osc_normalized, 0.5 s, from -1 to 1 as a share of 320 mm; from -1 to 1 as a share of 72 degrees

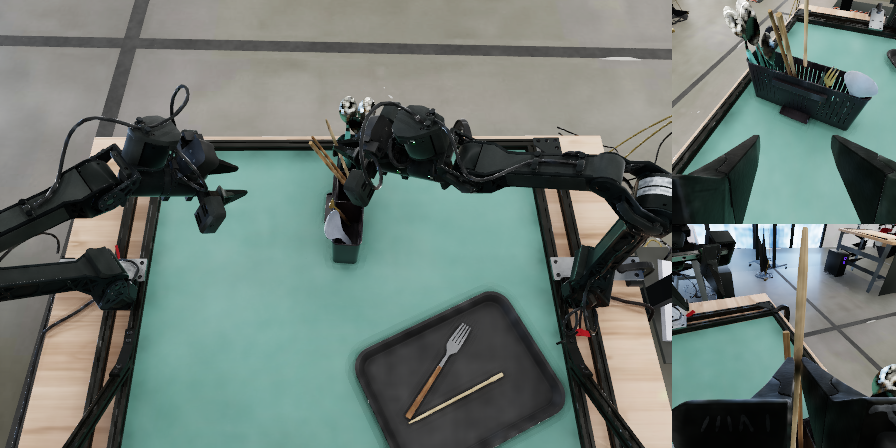R 206 14 256, 43 83 -37, 90 -43 8, 5. L 156 206 221, 30 -75 -58, -93 -38 1, 50. Camera -298 21 1016, 42 0 -91, 0 -100 -1

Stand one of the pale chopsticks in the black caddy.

[-0.001, -0.002, -0.078, 0.000, 0.000, 0.000, 1.00, 0.000, 0.000, 0.000, 0.000, 0.000, 0.000, -0.26]
